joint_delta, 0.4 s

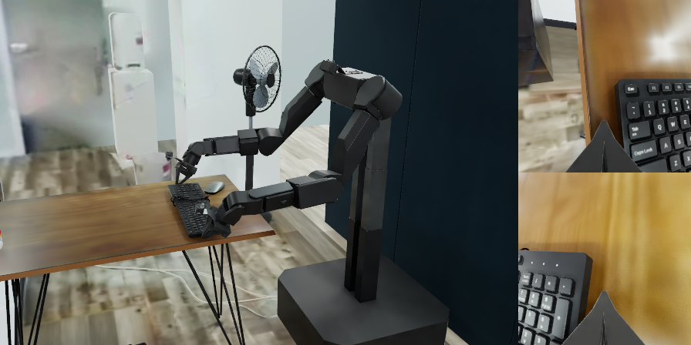R joints -40 15 0 -46 -30 16 56, 634 -282 25, 57 32 -75, 10 -94 -33, 0. L joints 40 -8 -2 47 26 -12 -54, 641 202 16, 57 -34 -75, -12 -94 33, 0. Camera 989 1687 795, -32 -88 -34, -94 34 0

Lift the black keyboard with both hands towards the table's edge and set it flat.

R511473509481514475496500 L495528490508485524504500
